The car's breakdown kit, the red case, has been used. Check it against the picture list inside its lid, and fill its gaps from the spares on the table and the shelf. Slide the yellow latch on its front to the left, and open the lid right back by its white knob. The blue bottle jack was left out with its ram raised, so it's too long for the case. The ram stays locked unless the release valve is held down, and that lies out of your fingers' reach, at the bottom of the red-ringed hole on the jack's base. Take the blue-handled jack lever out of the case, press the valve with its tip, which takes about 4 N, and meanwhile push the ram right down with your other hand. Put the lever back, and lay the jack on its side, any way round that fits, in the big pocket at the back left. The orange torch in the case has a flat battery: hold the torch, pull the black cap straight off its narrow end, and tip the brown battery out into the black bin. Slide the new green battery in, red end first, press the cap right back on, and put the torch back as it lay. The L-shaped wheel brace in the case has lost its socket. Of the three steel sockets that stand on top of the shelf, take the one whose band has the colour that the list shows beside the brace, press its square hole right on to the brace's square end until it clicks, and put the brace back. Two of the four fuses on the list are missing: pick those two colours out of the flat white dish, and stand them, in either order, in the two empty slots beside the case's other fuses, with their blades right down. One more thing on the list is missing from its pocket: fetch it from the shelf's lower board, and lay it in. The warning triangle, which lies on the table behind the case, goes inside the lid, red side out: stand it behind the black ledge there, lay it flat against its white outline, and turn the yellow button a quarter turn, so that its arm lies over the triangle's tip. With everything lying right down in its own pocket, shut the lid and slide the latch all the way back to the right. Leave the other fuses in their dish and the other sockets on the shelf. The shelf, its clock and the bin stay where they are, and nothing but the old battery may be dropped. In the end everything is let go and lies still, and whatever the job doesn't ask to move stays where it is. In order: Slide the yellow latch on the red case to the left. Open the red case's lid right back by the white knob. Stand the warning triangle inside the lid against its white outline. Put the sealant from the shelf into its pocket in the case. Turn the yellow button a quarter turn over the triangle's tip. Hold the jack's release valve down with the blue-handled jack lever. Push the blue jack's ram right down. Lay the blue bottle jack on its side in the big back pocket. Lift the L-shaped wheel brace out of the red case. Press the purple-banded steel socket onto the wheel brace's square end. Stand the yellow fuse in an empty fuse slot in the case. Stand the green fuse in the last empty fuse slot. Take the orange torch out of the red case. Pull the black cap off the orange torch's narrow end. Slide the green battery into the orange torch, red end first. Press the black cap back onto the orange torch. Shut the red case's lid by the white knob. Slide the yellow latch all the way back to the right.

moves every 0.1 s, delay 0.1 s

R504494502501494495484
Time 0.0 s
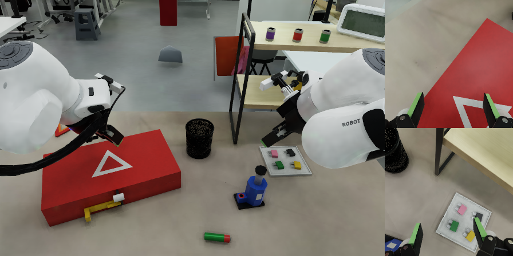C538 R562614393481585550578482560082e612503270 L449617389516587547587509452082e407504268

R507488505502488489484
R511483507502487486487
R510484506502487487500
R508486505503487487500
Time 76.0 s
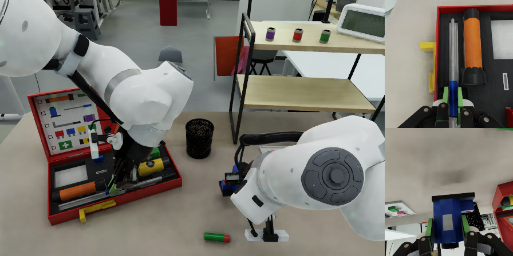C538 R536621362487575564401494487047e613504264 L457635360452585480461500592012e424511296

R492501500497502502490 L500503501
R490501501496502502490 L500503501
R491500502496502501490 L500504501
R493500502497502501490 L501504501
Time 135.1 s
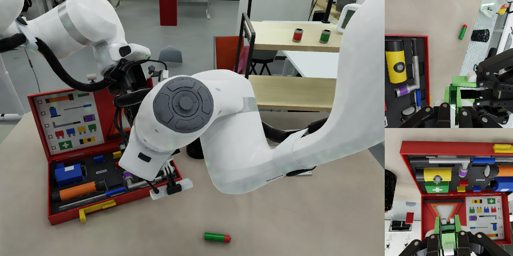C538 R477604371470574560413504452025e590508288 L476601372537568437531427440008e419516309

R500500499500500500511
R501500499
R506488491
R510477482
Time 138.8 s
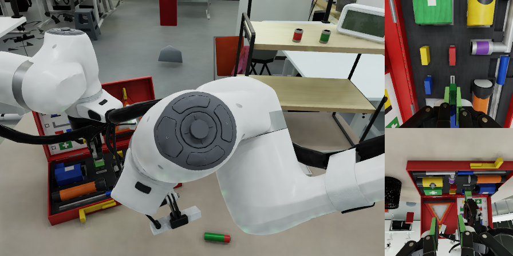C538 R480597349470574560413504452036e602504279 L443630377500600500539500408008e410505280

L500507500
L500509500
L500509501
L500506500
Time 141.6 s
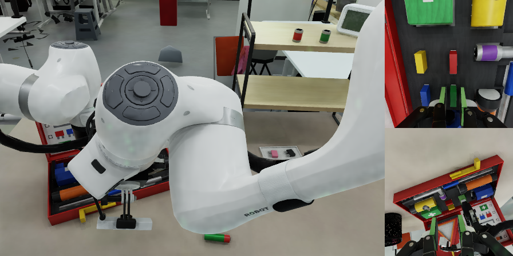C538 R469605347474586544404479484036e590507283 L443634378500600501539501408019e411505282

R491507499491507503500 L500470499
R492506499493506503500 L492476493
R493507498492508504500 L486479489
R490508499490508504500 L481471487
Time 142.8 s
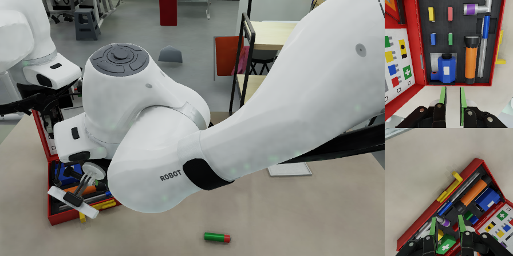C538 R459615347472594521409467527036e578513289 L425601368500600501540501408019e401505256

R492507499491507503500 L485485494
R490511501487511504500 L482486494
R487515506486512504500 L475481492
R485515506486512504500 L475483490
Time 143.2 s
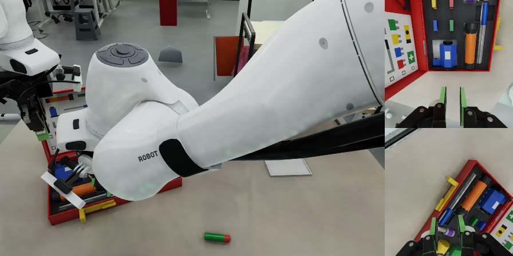C538 R455619349470595511416468544036e574516293 L418594365500600501540501408019e398506250

R486512505486513504500 L475492491
R487511507486513504500 L473497490
R487511509486513504500 L483499493
R487511509486513504500 L495499496
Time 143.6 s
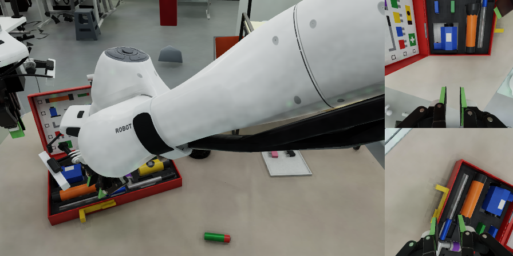C538 R450625352466594498429475566036e568521299 L408592362500600500540500408019e397508245

R485507510486513504500 L503500500
R484505511486513503500
R484502511487512503500
R486499509489510503500
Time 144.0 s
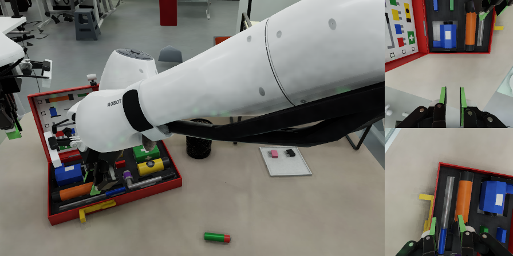C538 R444628357461591488445487583036e564527305 L409592362500600500539500408019e396508244

R488497506492508502500
R491496503493506501500
R492497502495505501500
R493497502495504502500
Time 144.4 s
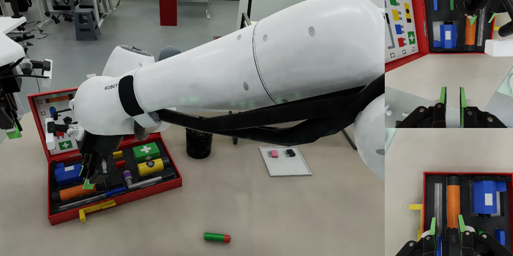C538 R441627359458589484454494588036e562531308 L409592362500600500539500408019e396508244

R493497502496504501500
R492496502496504501500
R493496502496504501500
R496498500497502501500
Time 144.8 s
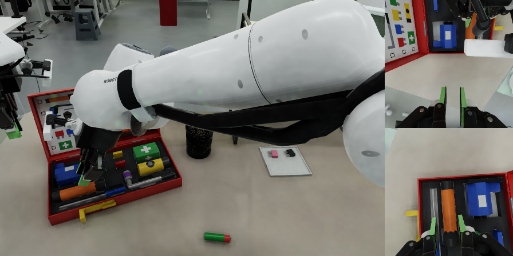C538 R438626361455587482460498592036e561533309 L409592362500600500539500408019e396508244

hold
R498499498
R498498498
hold
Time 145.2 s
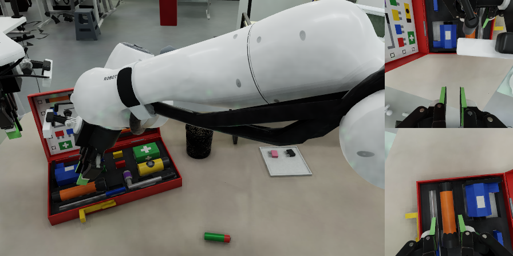C538 R437625361454587481461500592036e561533310 L409592362500600500539500408019e396508244

hold
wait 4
R500509500
R500515500
R500518501
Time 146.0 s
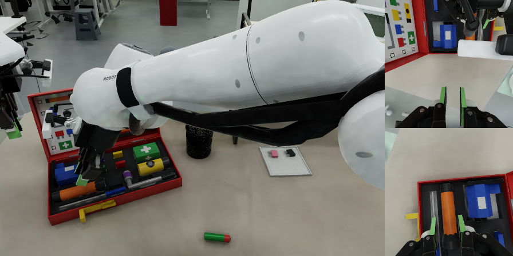C538 R437628360455587480460500592036e560534310 L409592362500600500539500408019e396508244

R500513501
R500508500
R500508500
R499508500
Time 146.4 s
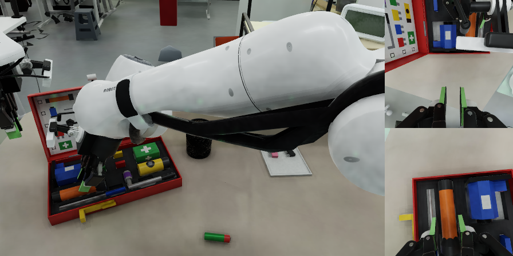C538 R437633361455587480461500592036e559536311 L409592362500600500539500408019e396508244

R499507500
R500507500
R500504500
R500502500
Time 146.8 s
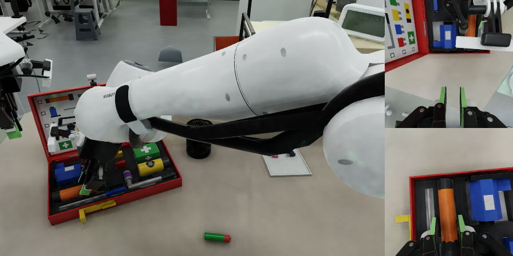C538 R437636361455587480461500592036e558537311 L409592362500600500539500408019e396508244

hold
R500501500500501501464
R500501500500501501464
R501501500500500500468
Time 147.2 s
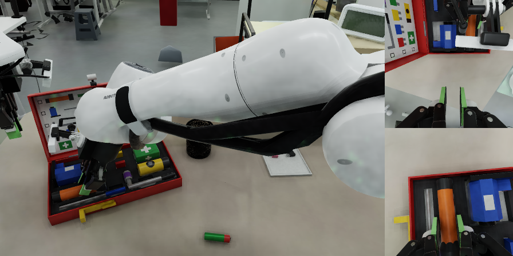C538 R437636361454587481461500592026e558537311 L409592362500600500539500408019e396508244

R501500500500500500474
R501500500500500500474
R500500500500500500474
hold
R500485500
R500470500
R501470499
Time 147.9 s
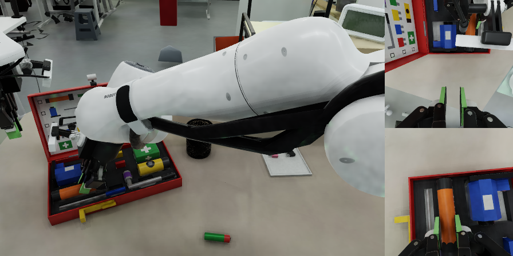C538 R437631361453586481461500592026e559535311 L409592362500600500539500408019e396508244

R506475499497501501490
R509478499494502503490
R516476496489504507490 L512498499503507499518
R522479494485505509490 L523496497506515498518
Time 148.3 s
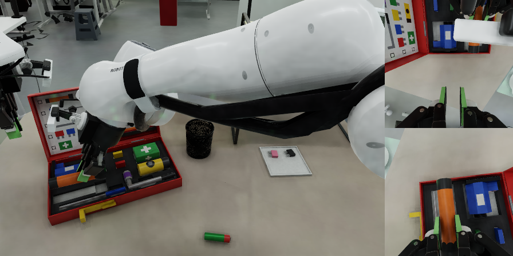C538 R440619360449582475464506593026e565530311 L410591362500600501536501407021e395508243

R525490494484506510490 L530495495508517497516
R524489494484505510490 L528497494507516497508
R522484493484505510490 L528497496507516497500
R523485493484506510490 L529497497507517497500
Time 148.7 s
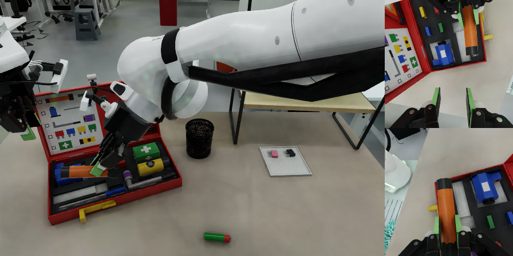C538 R451615358437568462470524592026e574524312 L423589361505599510511510401038e391511238

R523487495484506510490 L528496496507517497500
R523486494484506510490 L527496496507516497500
R522485494484506510490 L528496496507516497500
R522485495484506510490 L528496496507517497500
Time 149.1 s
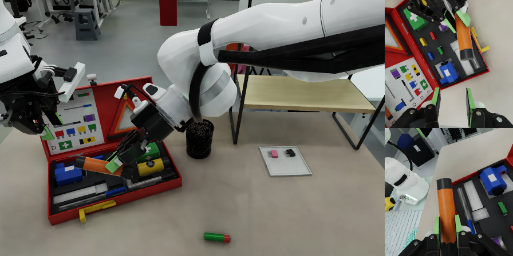C538 R460610357426549454475542587026e582520313 L434587360513598518487520403038e385513236

R523486494484506510490 L528496496507517497500
R523485495484506511490 L528496496507516497500
R523485495484506511490 L528497496507516497500
R522485495484506510490 L528496496506517497500
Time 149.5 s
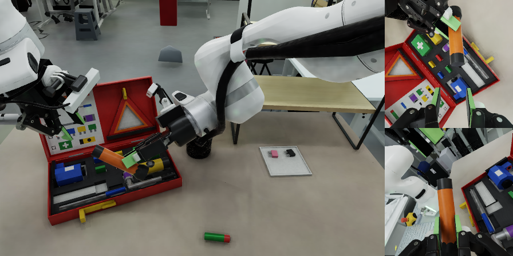C538 R470604355416526452475559577026e588518313 L446585358521595523465530411038e380515236

R513491498491503506490 L516498497504510498500e496501501
R511492498493503505490 L514498498503508498500e498501500
R509490498491504505490 L514498498505510498500
R514490497490504507490 L519497497504510497500
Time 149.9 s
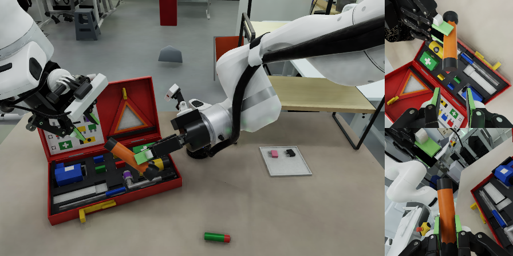C538 R475601353412513454474568569026e591517313 L454584358527593525452535420038e377515238

R510494499495502504490 L510499498502505498500
R501497500 L507499499502504499500
R496498500 L508498499503505500500
R498498501 L510499498502505499500
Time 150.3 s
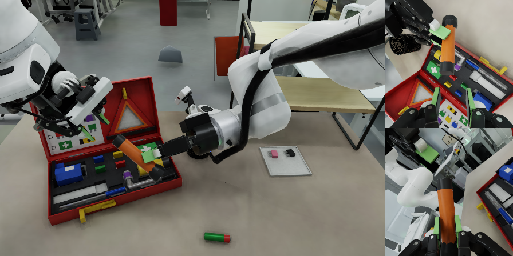C538 R478600353411508455473570566026e592516313 L458583357531592525446539425038e376516239

R500498502 L507500499502503499500
R500499502 L507500500502503499500
L508499499502504499500
L508499499502504499500
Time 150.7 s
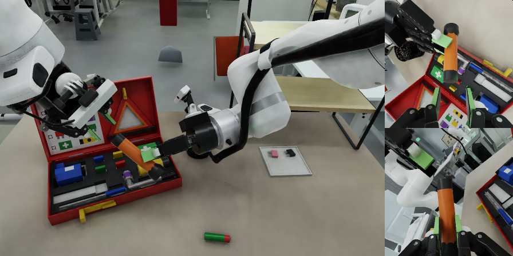C538 R478600353411508455473570566026e592516313 L461583356533591525442541429038e375516240

L504499501
hold
hold
hold
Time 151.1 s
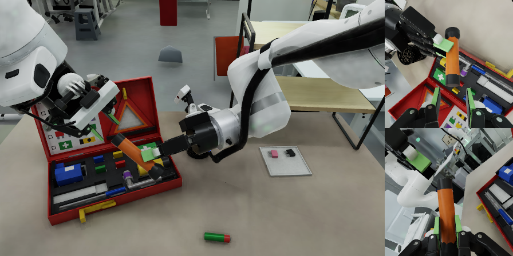C538 R478599353411508455473570566026e592516313 L462582357534590526441542431038e375515241

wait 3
L503507502
L505512503
L506514504
L505510503
L503507501
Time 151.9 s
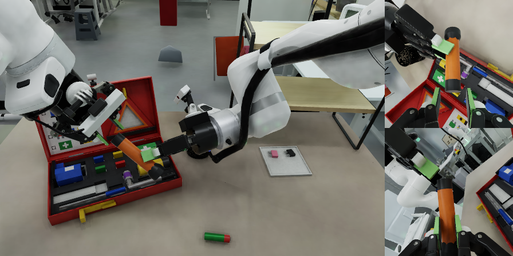C538 R478599353411508455473570566026e592516313 L464587358534590526441542431038e376514243

L503507501
L503506501
L504506502501499500500
L503506502
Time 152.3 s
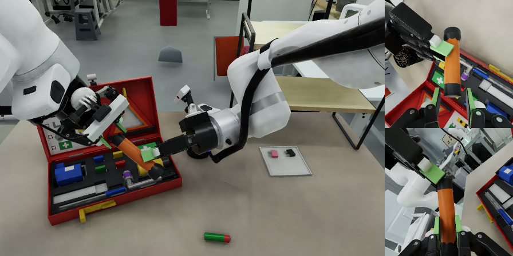C538 R478599353411508455473570566026e592516313 L465590359534590526442542431038e377513244

L502504501
hold
L500499500500500500462
L500500500500500500462
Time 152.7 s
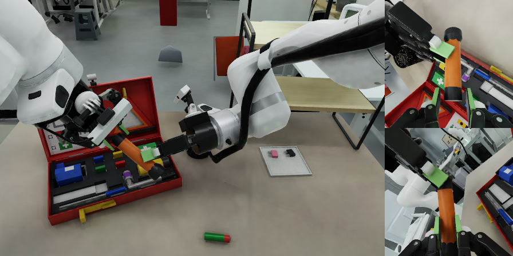C538 R478600353411508455473570566026e592516313 L466591359534590527442543431035e378513245

L500500500500500500465
L500500500500500500473
L500500500500500500474
L500500500500500500474
L495497502500500500474
L490493504
L486490505
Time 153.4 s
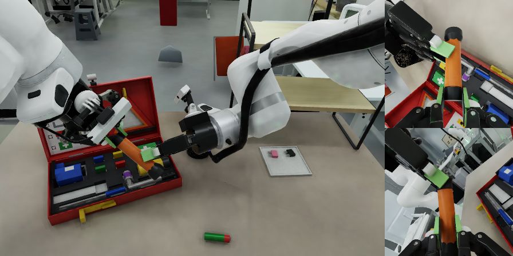C538 R477599354411507455472570566026e592516313 L465590359535590527442543431026e377513244

R501501499 L485490505
L489492504
L491493503
L493495503
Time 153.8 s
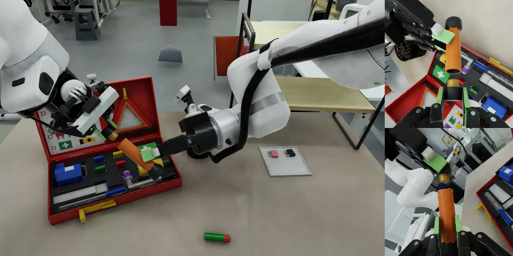C538 R478600353411508455473570566026e592516313 L460587361534590527442543431026e376514243

L496496501
L498498500
L497497500
L496497501
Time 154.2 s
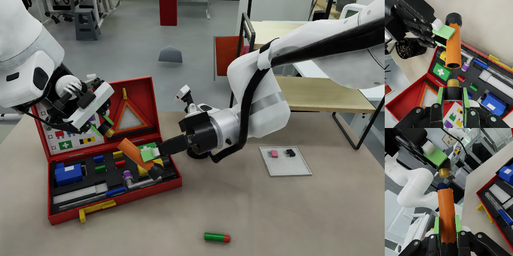C538 R478599353411508455472570566026e592516313 L458585362534590527442543431026e376514242

L496497501
R509504503501503497490 L497498501
R518509506503505493490 L497498501
R524508511505508489490 L497497501
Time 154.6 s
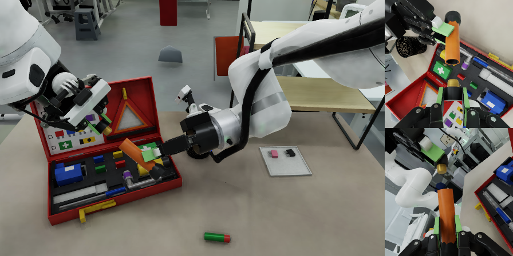C538 R480601355410511457476570567026e593515311 L457584362534590527442543431026e375515242

R521504514506510487490 L496497501
R519503516507511486490 L505506497497497500490
R519505514507510486490 L514516493495494499490
R520506516506510487490 L522522492494493499490
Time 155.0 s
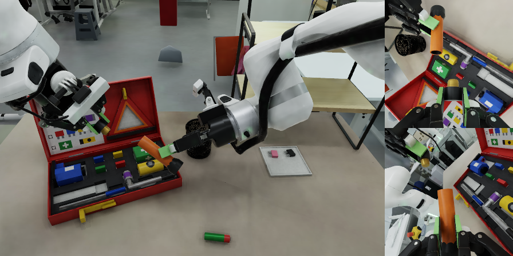C538 R490603362409534474502564577026e598509299 L458587361533591525445540426026e377514243

R520505517506510487490 L522520494494492498490
R520505516506510486490 L519518494494492498490
R519504515506510486490 L520518493494493498490
R519504515506510486490 L520520492494493498490
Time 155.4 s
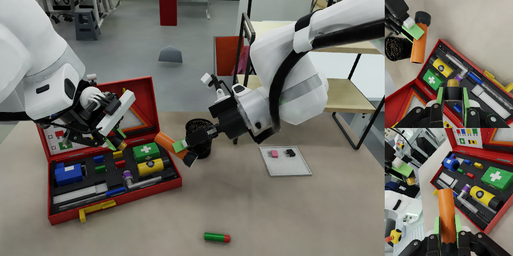C538 R498605370415552491525554580026e600506290 L467595358533592520455534417026e382510248

R520506516506510486490 L520520493494492498490
R520505516506510486490 L520520493494492498490
R520505516506510486490 L520520493494493499490
R521505516507510486490 L520520493494493498490
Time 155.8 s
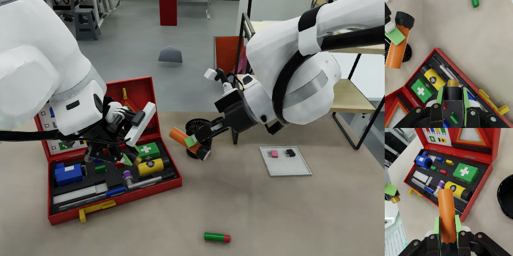C538 R506607377427568509546539580026e602505284 L474603355533593515466527410026e387508254

R520504516507510486490 L520519493494492498490
R520505515506510486490 L520519493494492498490
R520505516506510486490 L520520493494493499490
R521505517506510486490 L521519494495493498490
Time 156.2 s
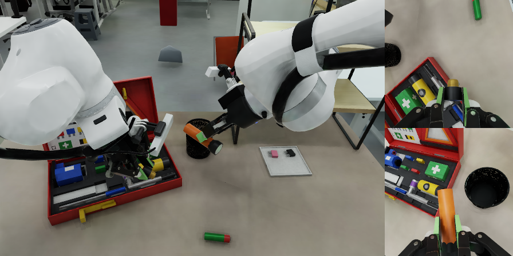C538 R514609385444579526563520575026e602504282 L482612352533594511476519405026e393505261

R522504517506511486490 L521519494494492498490
R522504517505509487490 L520519493494492498490
R522505517505508489490 L520519493494493499490
R514503511503505494490 L520519493494493498490
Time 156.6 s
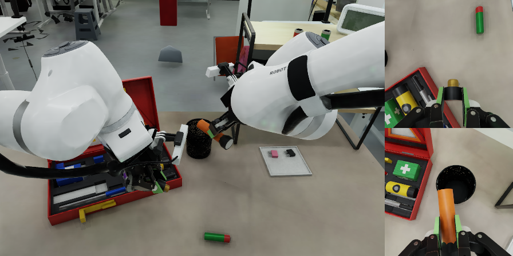C538 R523610392463584539575502566026e602504282 L490620350534594506488511401026e401504267

R503502503 L520520493494492498490
R497501498 L520520494494492498490
L521519494495493499490
L520517494496495499490
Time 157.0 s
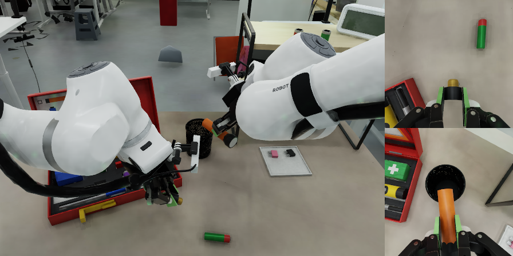C538 R524611393465584541576500565026e601504282 L497628347536593502499503400026e409504274

L517516495498497499490
L512512496499498499490
L507511498
L502510500
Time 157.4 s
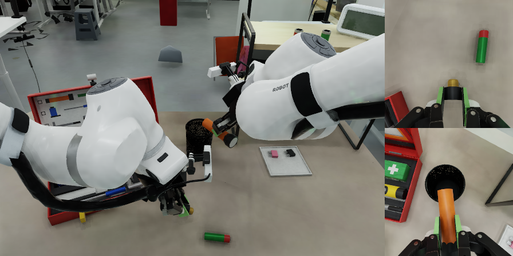C538 R524611393465584541576500565026e601504282 L502633345536593501502500400026e415505277

L500510501
L501509501
L501508500
L501508500
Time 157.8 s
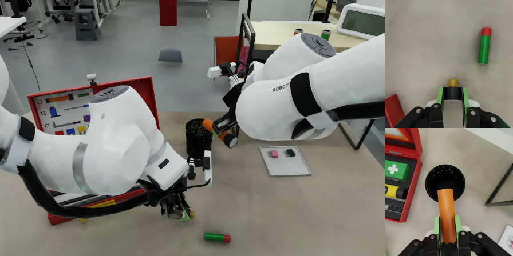C538 R524611393465584541576500565026e601504282 L502637345536593501502500400026e418505279

L501507501
L501506501
L501503501
L500502500
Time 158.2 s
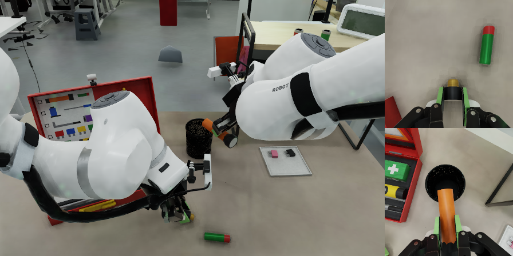C538 R524611393465584541576500565026e601504282 L502639345536593501502501400026e419506280

hold
hold
L500502500
hold
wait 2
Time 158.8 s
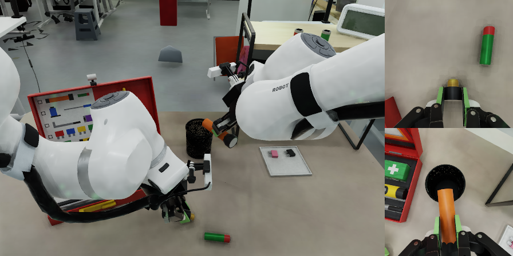C538 R524611393465584541576500565026e601504283 L503639345537593501502501400026e419506280

L499502500
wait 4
R499496501494500495490 L499502500
R499493502488500491490
R500489504485500487490
R499490504486500488490 L499502500
R498493502486500488490 L499502500500500500514
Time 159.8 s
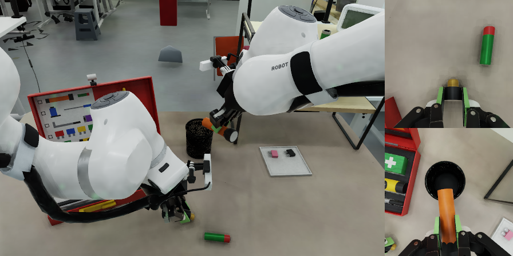C538 R524608393478595524575500566026e601505287 L503639345537593501502501400026e419506280

R499491503486500488490 L499501500500500500512
R500490504486501487490 L499501500500500500512
R499490503486501487490 L501498500500500500507
R497491504486501488490 L502481500
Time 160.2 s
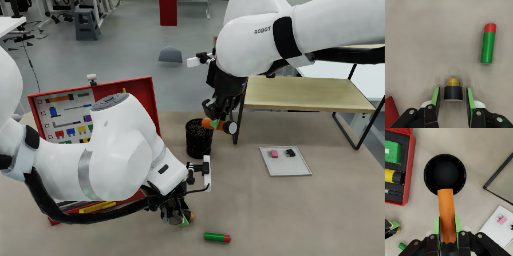C538 R523605393495600505575500566026e597509299 L502640345537593502502501400038e418505279

R498491506486500488490 L501468499
R498492507486500488490 L505469494
R497491506486501487490 L509483490499502501500
R497490507486501487490 L518499485500503502500
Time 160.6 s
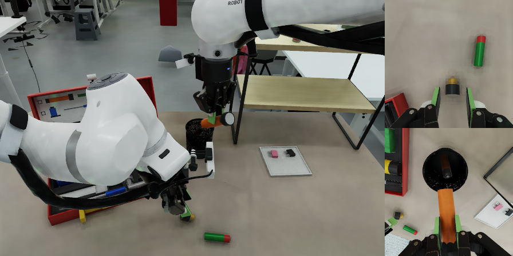C538 R522603395510599487575501566026e592517313 L504630344537593501501500400038e413504276

R497490507486500487490 L521500485
R499493506492500493490 L513500491
R499493505494501493490 L510500493500501500494
R501491503493501493490 L510500493500502501494
